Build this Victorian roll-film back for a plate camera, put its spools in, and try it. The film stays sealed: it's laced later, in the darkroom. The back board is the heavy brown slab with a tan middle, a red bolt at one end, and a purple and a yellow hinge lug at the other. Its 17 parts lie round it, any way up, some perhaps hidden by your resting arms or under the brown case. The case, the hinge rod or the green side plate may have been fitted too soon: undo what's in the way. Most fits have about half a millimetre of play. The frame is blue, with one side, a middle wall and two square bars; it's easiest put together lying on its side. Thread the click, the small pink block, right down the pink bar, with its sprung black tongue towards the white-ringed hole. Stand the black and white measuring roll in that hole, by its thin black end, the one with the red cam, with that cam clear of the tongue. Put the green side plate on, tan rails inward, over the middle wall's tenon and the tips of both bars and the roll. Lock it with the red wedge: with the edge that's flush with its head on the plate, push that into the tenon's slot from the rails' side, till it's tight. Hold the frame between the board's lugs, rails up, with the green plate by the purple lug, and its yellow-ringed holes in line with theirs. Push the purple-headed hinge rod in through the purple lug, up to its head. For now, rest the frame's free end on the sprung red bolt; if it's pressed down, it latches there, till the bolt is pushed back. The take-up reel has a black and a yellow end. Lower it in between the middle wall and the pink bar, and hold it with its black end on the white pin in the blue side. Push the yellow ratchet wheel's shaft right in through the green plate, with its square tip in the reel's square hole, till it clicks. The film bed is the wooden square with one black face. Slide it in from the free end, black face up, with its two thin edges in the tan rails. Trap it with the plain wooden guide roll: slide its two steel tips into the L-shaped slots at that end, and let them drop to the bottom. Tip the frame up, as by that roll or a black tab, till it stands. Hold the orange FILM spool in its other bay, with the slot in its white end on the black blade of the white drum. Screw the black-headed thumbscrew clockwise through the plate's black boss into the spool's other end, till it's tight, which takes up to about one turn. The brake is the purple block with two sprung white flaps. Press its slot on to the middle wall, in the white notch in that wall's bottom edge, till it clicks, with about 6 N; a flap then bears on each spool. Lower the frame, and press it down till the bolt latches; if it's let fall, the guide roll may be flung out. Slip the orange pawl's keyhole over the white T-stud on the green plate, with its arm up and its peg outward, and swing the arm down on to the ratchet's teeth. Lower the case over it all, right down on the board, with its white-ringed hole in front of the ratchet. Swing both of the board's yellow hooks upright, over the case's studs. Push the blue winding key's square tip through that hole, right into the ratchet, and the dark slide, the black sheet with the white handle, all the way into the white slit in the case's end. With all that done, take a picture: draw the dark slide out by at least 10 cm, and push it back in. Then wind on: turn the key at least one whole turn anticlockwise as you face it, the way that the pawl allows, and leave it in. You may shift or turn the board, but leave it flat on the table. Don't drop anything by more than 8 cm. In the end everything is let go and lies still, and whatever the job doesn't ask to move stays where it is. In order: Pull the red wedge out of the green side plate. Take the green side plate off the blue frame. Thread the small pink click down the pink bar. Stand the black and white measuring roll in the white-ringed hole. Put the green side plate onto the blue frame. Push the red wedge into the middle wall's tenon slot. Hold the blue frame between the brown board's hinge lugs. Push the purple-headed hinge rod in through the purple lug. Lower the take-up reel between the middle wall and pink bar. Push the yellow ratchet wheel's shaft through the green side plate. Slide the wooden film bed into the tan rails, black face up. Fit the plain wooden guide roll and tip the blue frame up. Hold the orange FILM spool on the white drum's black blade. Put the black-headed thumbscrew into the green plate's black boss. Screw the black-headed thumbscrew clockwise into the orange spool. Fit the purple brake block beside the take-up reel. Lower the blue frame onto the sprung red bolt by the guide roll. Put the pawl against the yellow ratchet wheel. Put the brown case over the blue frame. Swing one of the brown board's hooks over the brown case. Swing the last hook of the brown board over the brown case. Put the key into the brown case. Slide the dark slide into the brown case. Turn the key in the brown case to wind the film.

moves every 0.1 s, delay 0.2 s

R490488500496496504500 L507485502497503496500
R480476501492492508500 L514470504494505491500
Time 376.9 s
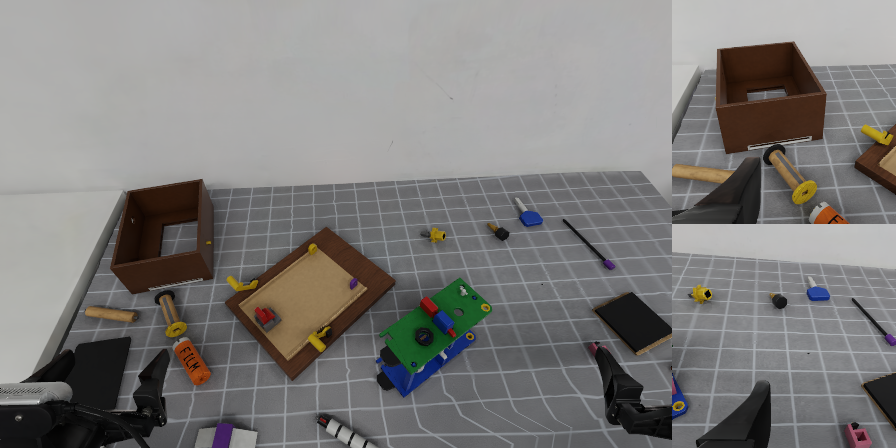C549 R587606294505535594600491498100 L431602294497529596600504502100

R471469501489488511500 L521459508490507488500
R468468502487487512500 L526456511487509485500
R468474502485488511500 L528462514485509486500
R469477503484489510500 L529466515485508488500
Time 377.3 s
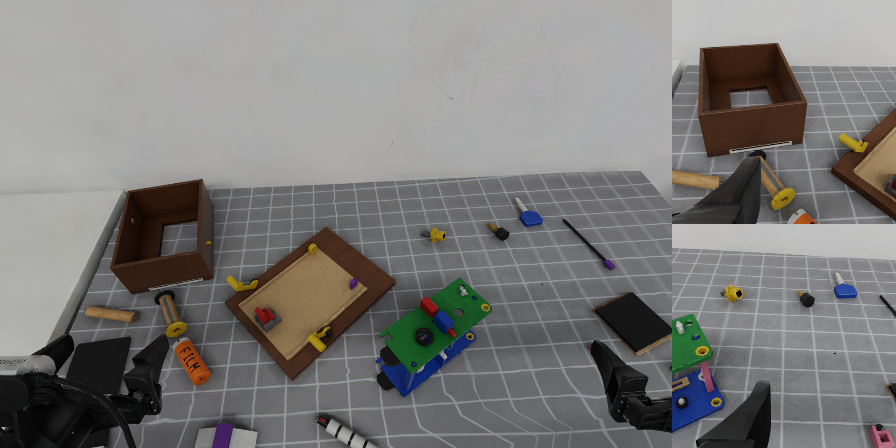C549 R581599294494543590600498508100 L434593296504536593600496497100

R475483503487492508500 L523476513488506490500
R474484503488492507500 L525478514487505491500
R471483503487491506500 L528479516486504492500
R473484503488492506500 L525480516488504493500
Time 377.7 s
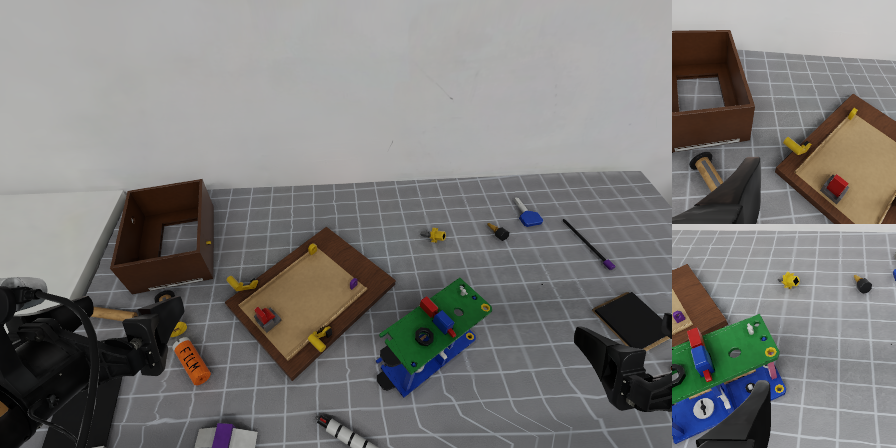C549 R572593295479555581598510519100 L443582300518548586598482489100

R472485503488493505500 L527482517488503494500
R473486503487494503500 L531483518487504494500
R474487504487494502500 L533484518487504494500
R473488503487494501500 L535487518486503495500
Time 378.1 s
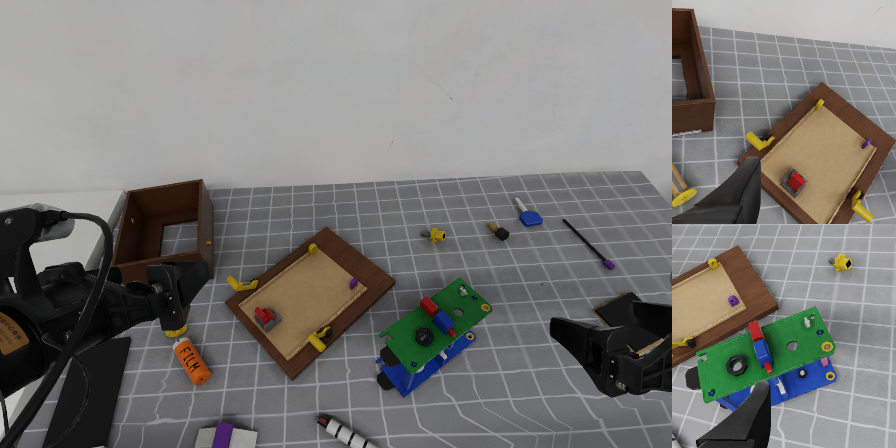C549 R563588295467563571594520527100 L450577305525557578596475488100

R470489502487493501500 L538490518486504495500
R468489501487493502500 L539492517486503495500
R466490500486492502500 L540495515486503496500
R464491498486492501500 L543497514486503496500
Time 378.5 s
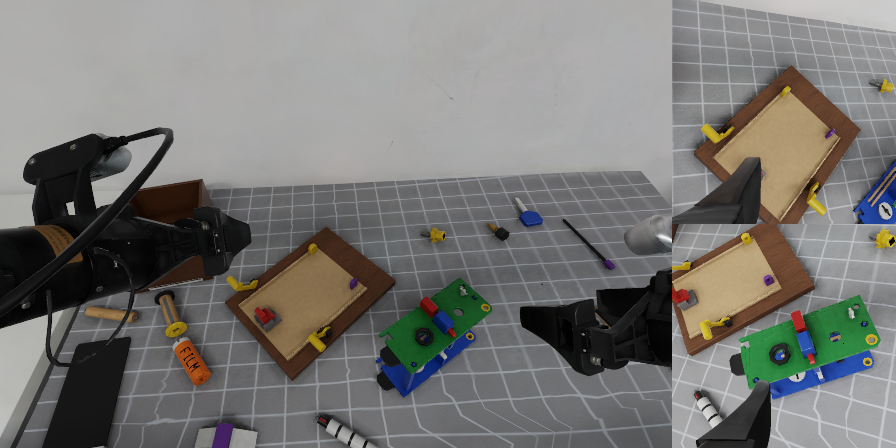C549 R553584296460573556591526531100 L462572312532568566594467488100

R463493497486492501500 L542499513486503497500
R470495497489494500500 L539502511487502498500
R477497497491496500500 L534501507490502498500
R483498497493497500500 L529502504492501498500
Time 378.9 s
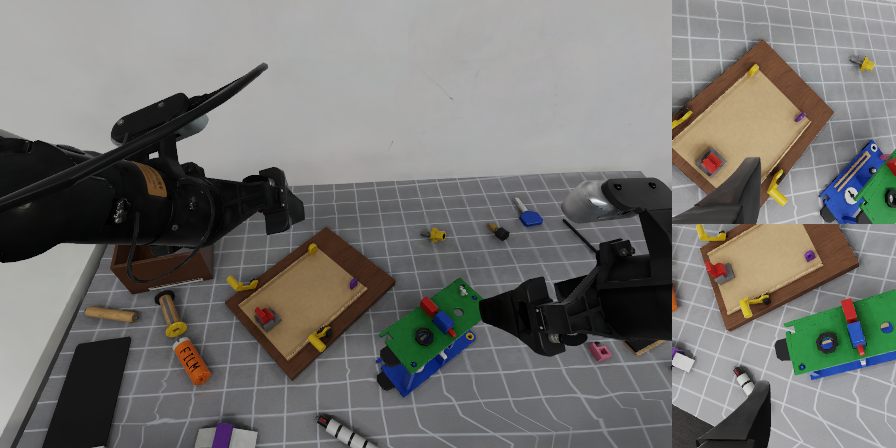C549 R542581296456580541588531535100 L475572318535577554593464491100

R486498498495498500500 L525503503493501499500
R488498498496498500500 L521502502494501499500
R491499499497499500500 L515501501495501499500
R495499500 L512501501496501499500
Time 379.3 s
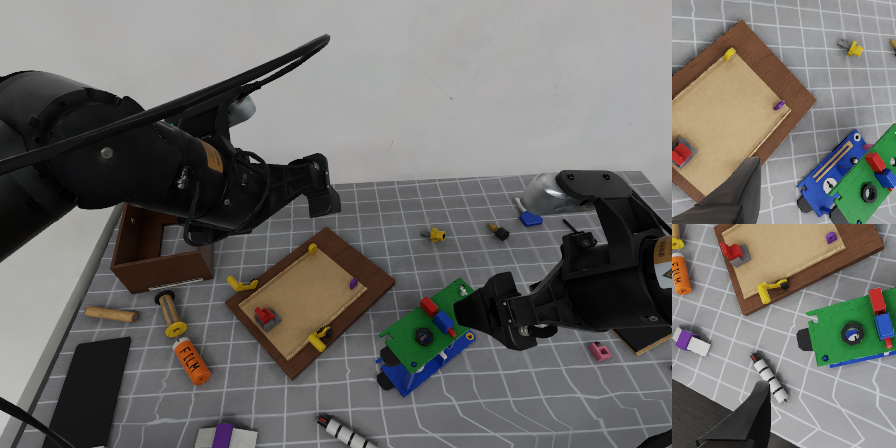C549 R537581295455583534587532536100 L484573320536581547592463493100

R496499500 L512501500497501499500
R497499500 L513501500497501499500
R497499500 L513501500497501499500
R497499500 L513501500496501499500
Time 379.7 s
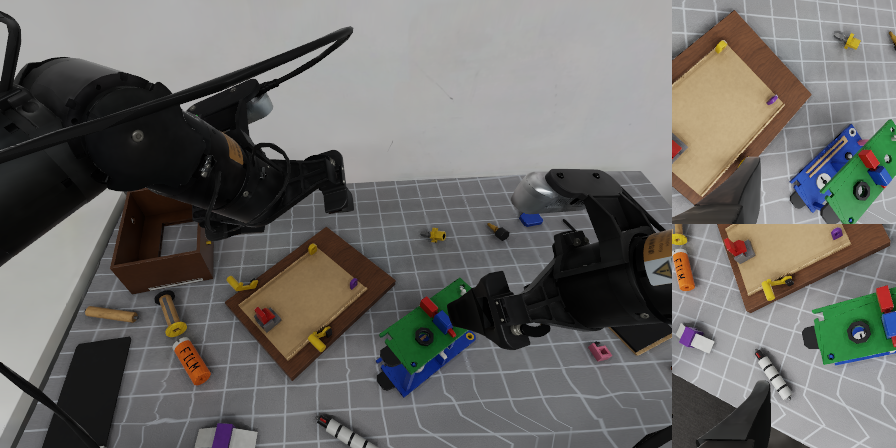C549 R536581295455583532587533537100 L487574321537582544592462493100

R498499500 L512501500497501499500
L509501499
L506500499
L505499499
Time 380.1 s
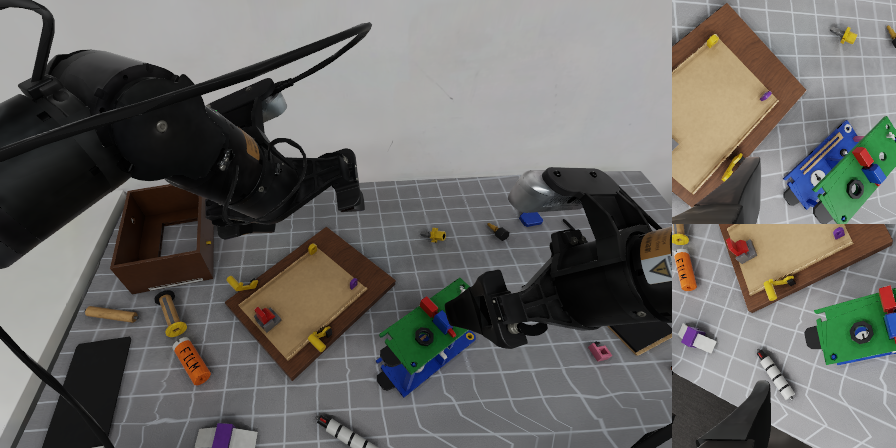C549 R535581295455584532587533536100 L490574321537583541592462494100

L505499499
L505499499
L504499499
L502500499
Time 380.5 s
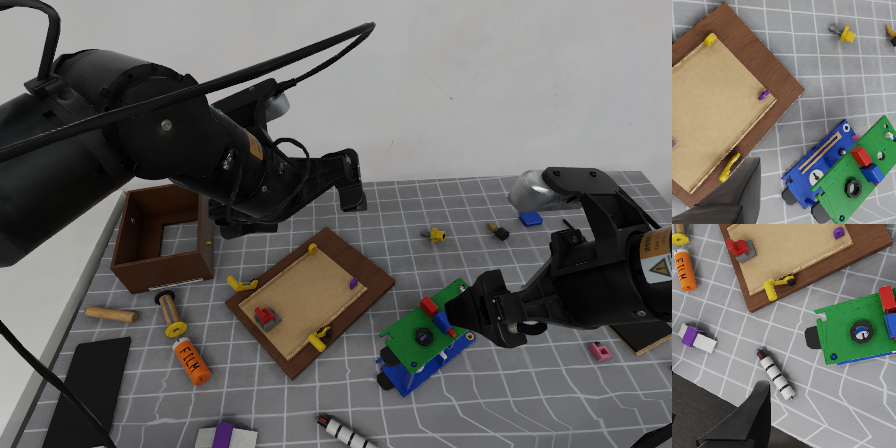C549 R535581295455584532587533536100 L490574321537583541592462494100

hold
hold
hold
L495510501499504503460
L491520502498509506460
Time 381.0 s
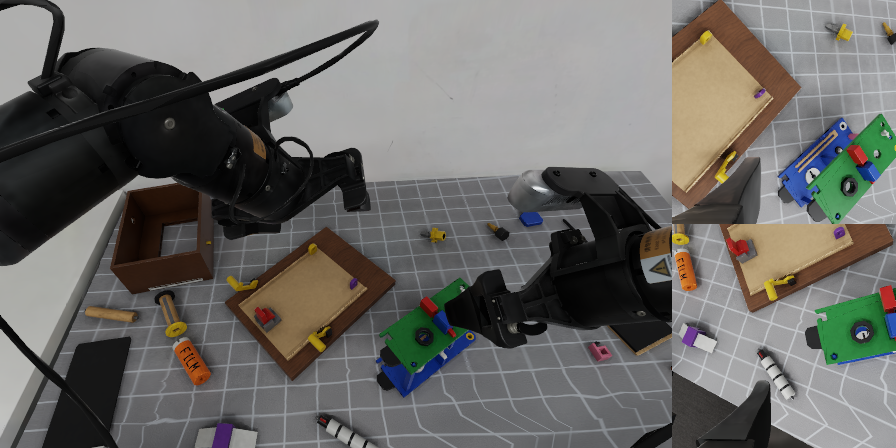C549 R535581295455584532587533536100 L491574321538583540592461494100

L485533502497513510460
L480541502496515512479
L482536501497512510492
L481536501497513510500
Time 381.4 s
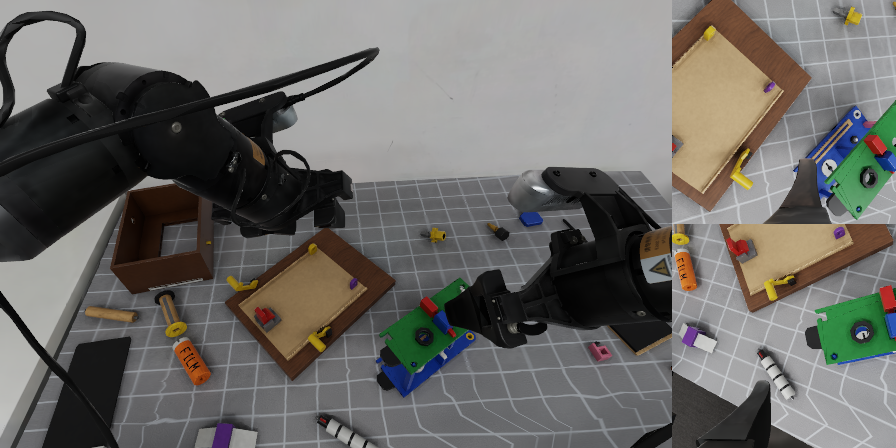C549 R535581295455584532587533536100 L489580321537586535593466485048

L480538502496514511500
L482534503497512509500
L482535503497512510500
L481537502497513510500
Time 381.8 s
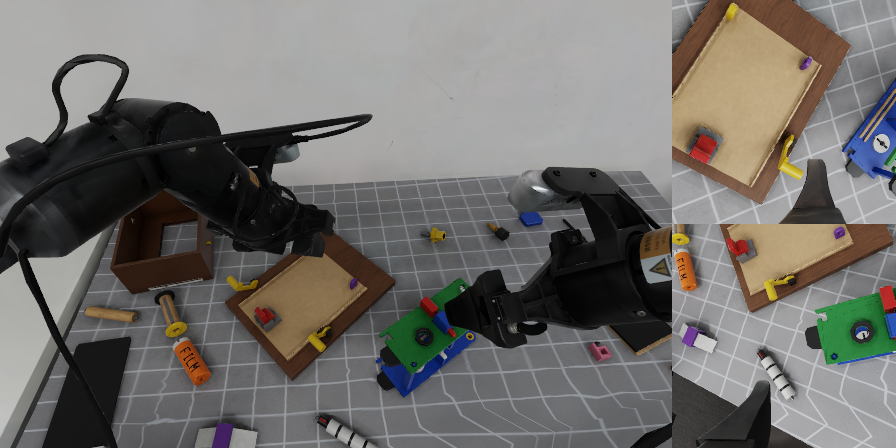C549 R535581295455584532587533536100 L484592322531592526593476473044

L483533503497512509500
L481535504497512510500
L479537504498513511500
L480533504498512510500
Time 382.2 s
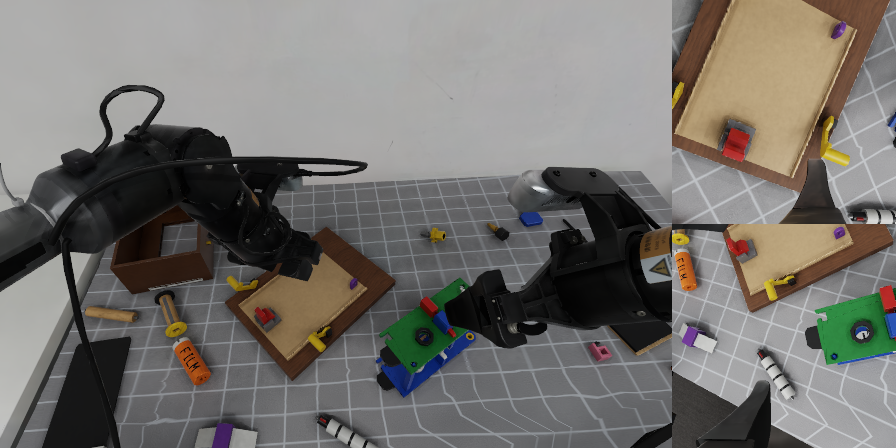C549 R535581295455584532587533536100 L479602322525595517590483461044

L479535504498512510500
L478537504498513510500
L480533504498512509500
L480531503498512509500
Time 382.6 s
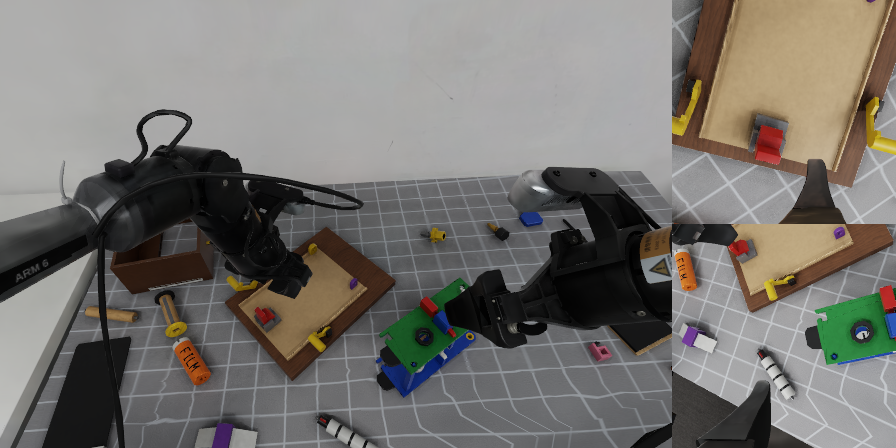C549 R535581295455584532587533536100 L474613322517598510586491449044

L482528503498511509500
L483526502499510508500
L484522502499508507500
L487517502499506505500
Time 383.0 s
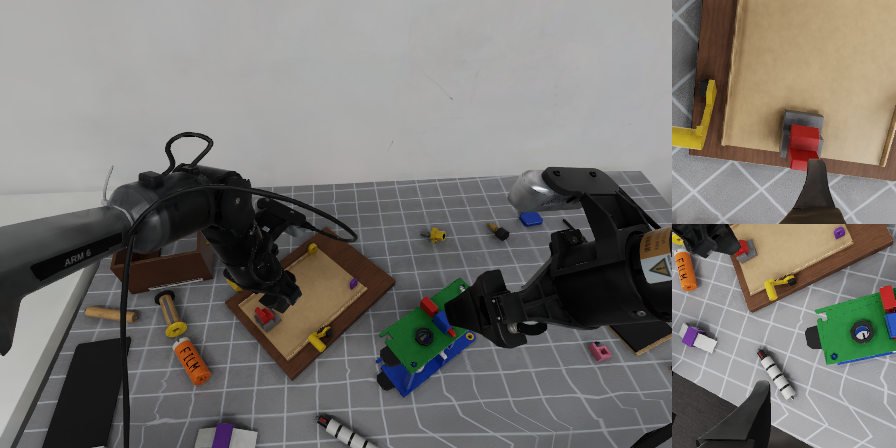C549 R535581295455584532587533536100 L469623323509599505579496439044

L488514501499505504500
L489512501500504504500
L489512501500504504500
L490512501500504504500
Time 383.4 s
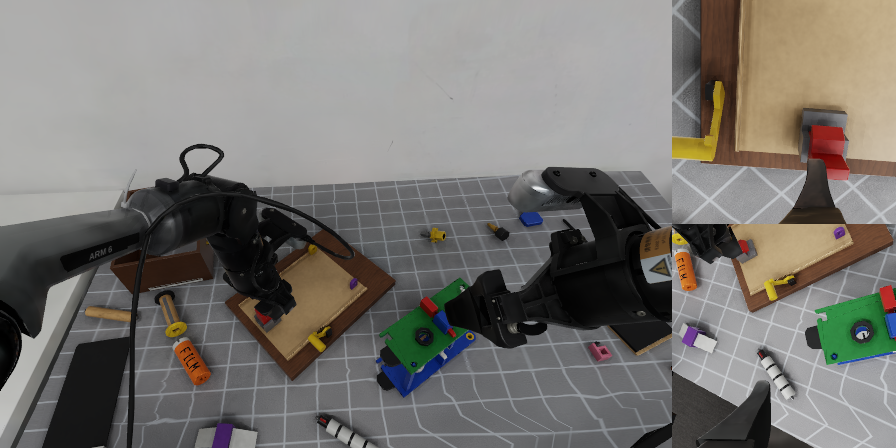C549 R535581295455584532587533536100 L467628323505600503575499434044

L490511500499504503500
L490511500499504503500
L491509500499503503500
L492507500500502502500
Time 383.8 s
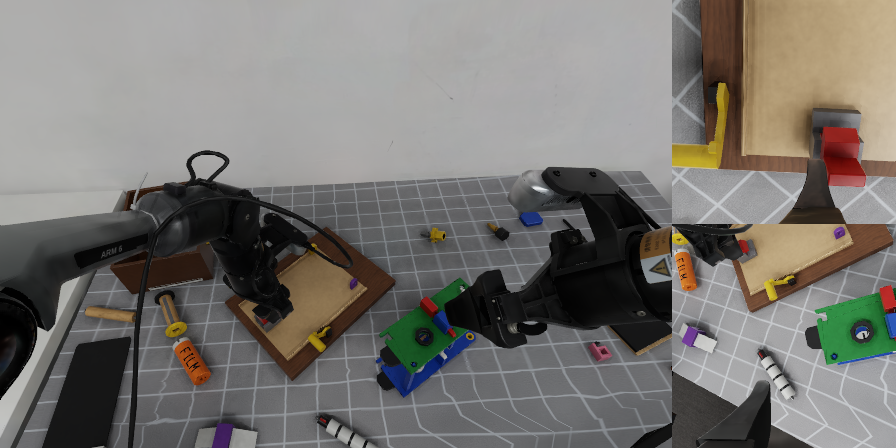C549 R535581295455584532587533536100 L466631323502600502572500431044

L494504499
L494503499
L494503499
L495502500
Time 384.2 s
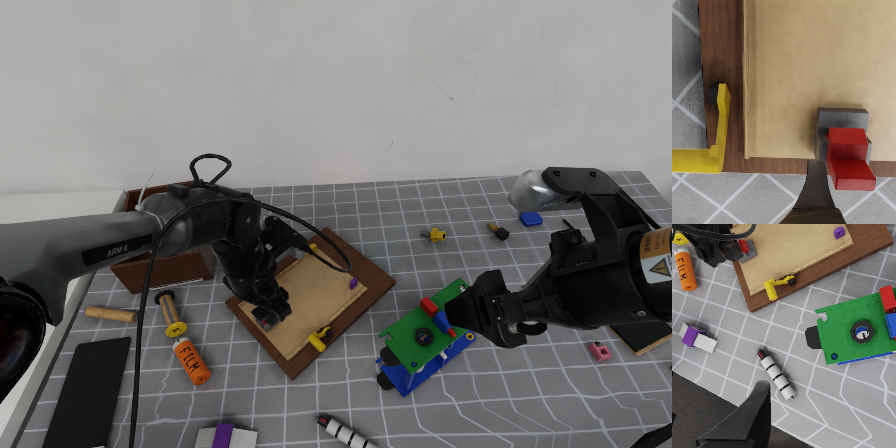C549 R535581295455584532587533536100 L465632324501600501571500430044

L496501500
L497500500
hold
hold
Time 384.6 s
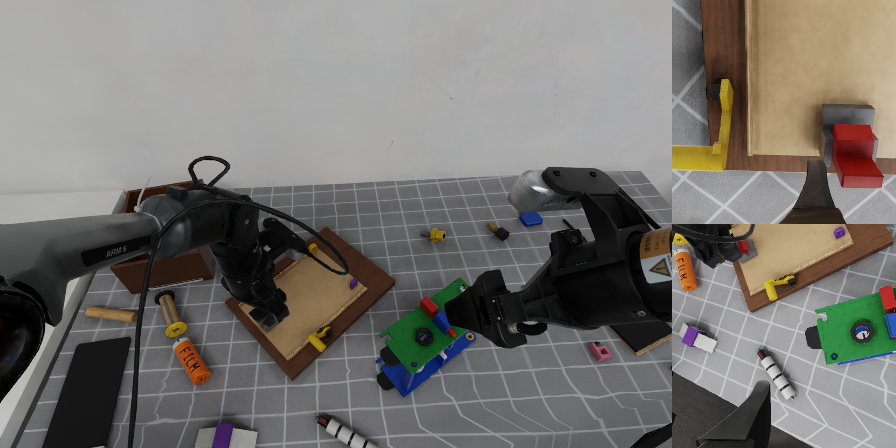C549 R535581295455584532587533536100 L464633323500600501571501429044

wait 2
L500502501
L499505502
L499506502
L500508501
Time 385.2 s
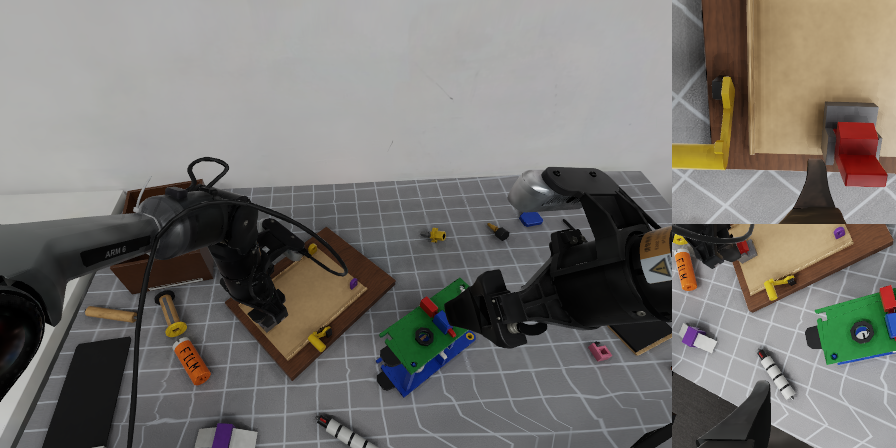C549 R535581295455584532587533536100 L463633323500600502571501429044

L500510500
L500510499
L500511499
L500512499
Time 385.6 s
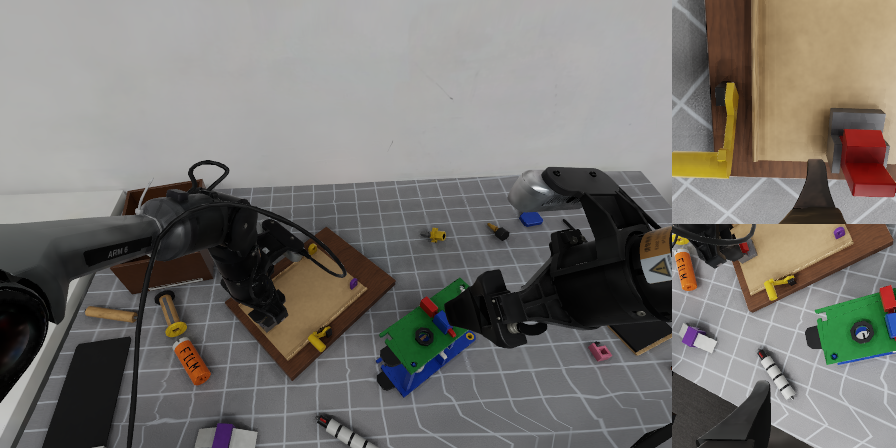C549 R535581295455584532587533536100 L463634324500600503571502429044

L500511499
L500511499
L500511499
L500511499
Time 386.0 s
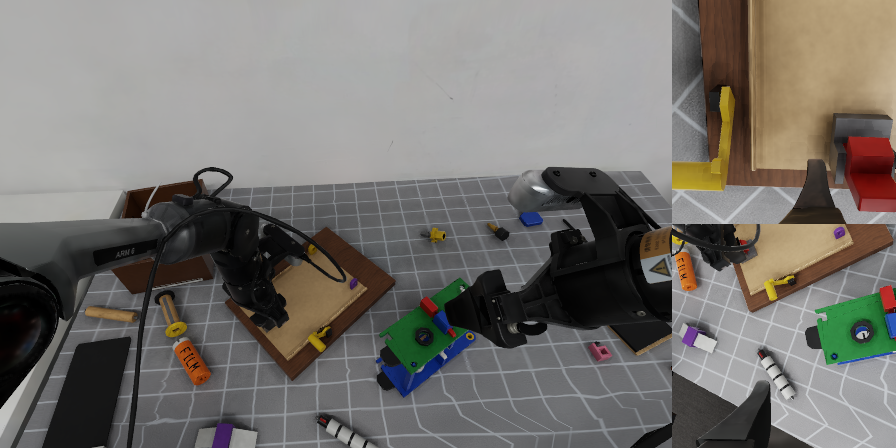C549 R535581295455584532587533536100 L463637324500600503571502429044

L500511499
L500511499
L500511499
L500510499
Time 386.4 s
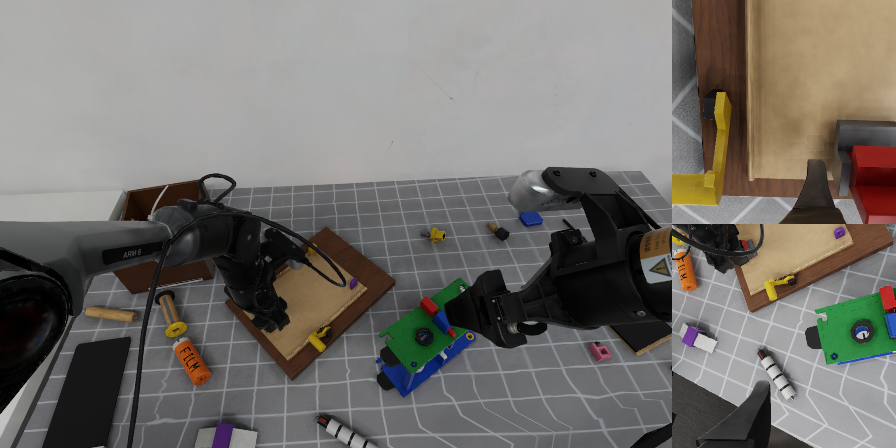C549 R535581295455584532587533536100 L463639324500600503571502429044

L500509499
L500507499
L500505499
L500504498
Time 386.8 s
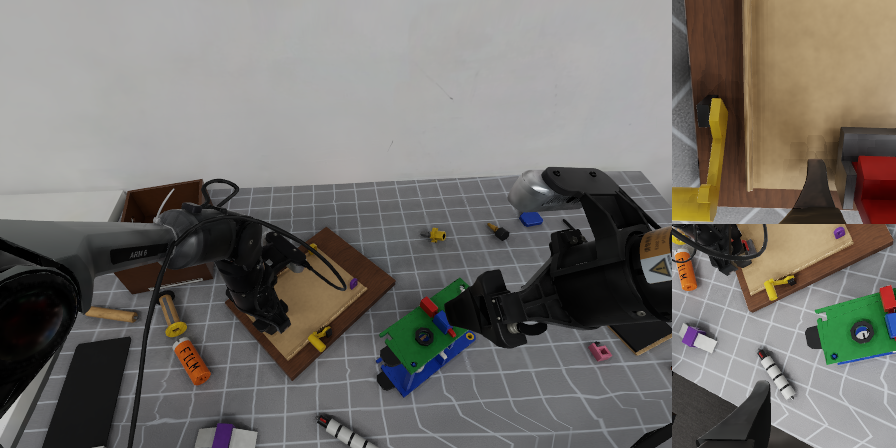C549 R535581295455584532587533536100 L463641324500600503571502429044

L500504498
L500503499
hold
hold
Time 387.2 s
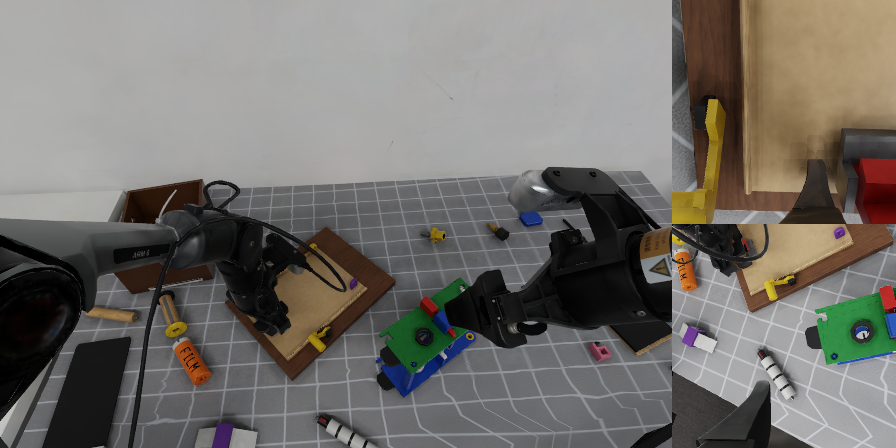C549 R535581295455584532587533536100 L463642324500600502571501429044

hold
L501500500501500501460
L501500500501500501460
L500500500500500500471
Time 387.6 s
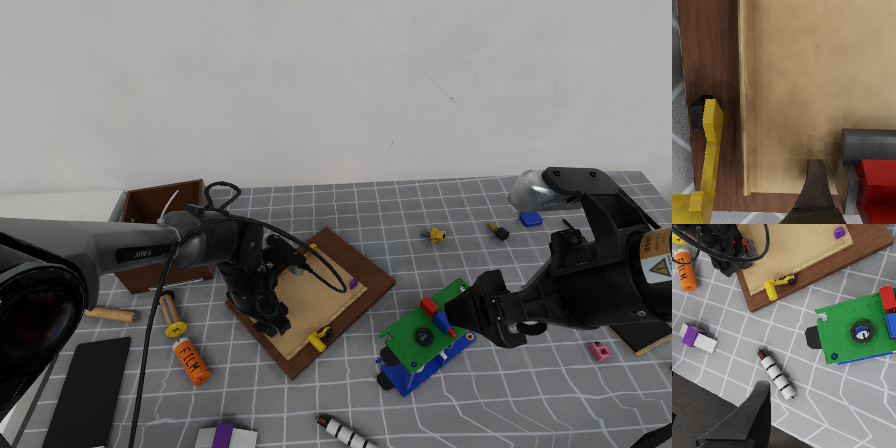C549 R535581295455584532587533536100 L463643324500600502571501429037

L500500500500500500471
L500500500500500500471
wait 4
L500496500
L500492500
L500492500
L501489501
L502486503501499500490
L503484505501498500490
L505482508501496500490
L506481511501495500490
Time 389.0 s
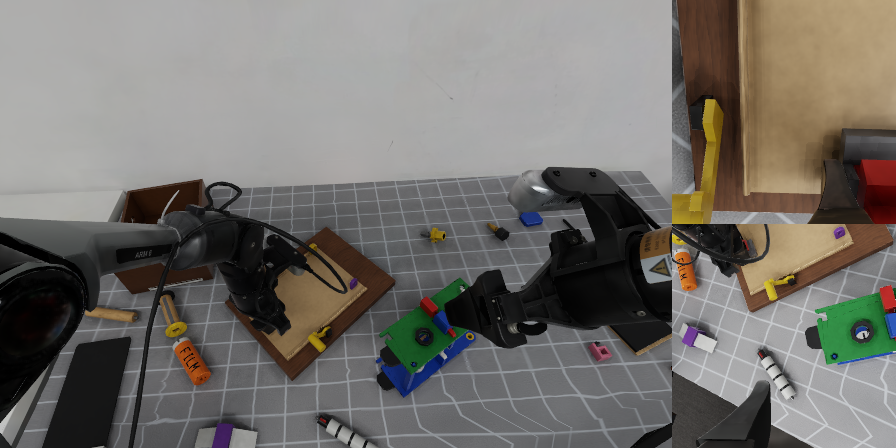C549 R535581295455584532587533536100 L463643324499600502571502429030

L508480514501493499490
L509480517502492498490
L511480521504491497490
L512480524505489496490
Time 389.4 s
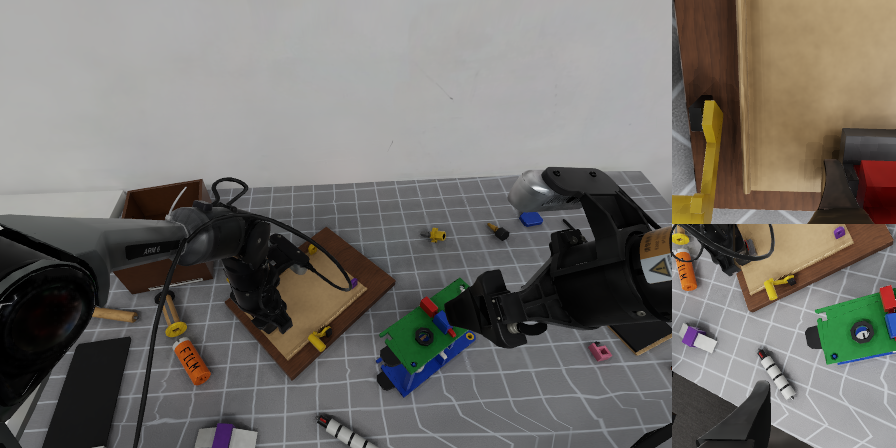C549 R535581295455584532587533536100 L463642324496600498570502429030

L513480526506488496490
L514480529507487495490
L515479532508486495490
L514479530509487495490
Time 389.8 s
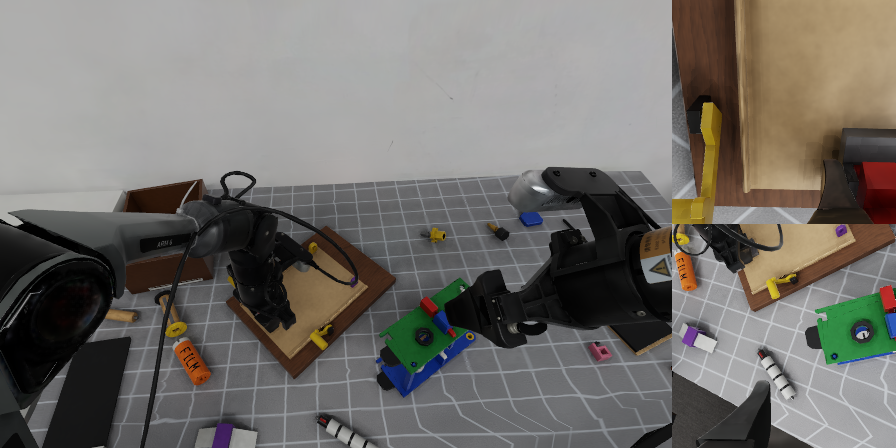C549 R535581295455584532587533536100 L464642324494600494572500430030

L514480530510487494490
L513480531510487494490
L513479531510487494490
L514479532510487494490
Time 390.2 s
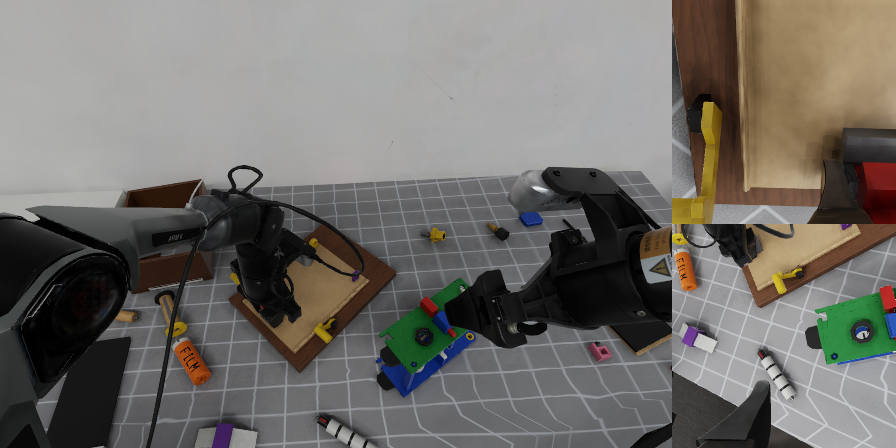C549 R535581295455584532587533536100 L465642326493600493574500433030

L514479533511486494490
L514479533511486494490
L513479531511487494490
L512480529511488494490
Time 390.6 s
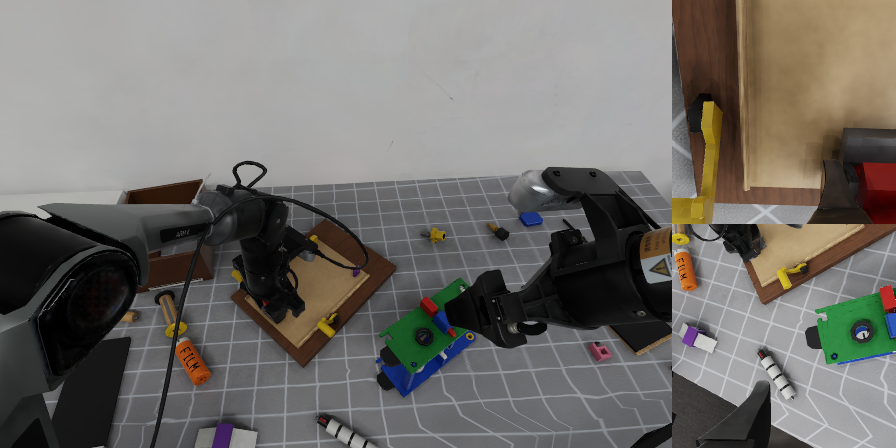C549 R535581295455584532587533536100 L466642328493599492576501435031

L511480528511489494490
L510479527511490494490
L510479527511490493490
L510479527511490493490
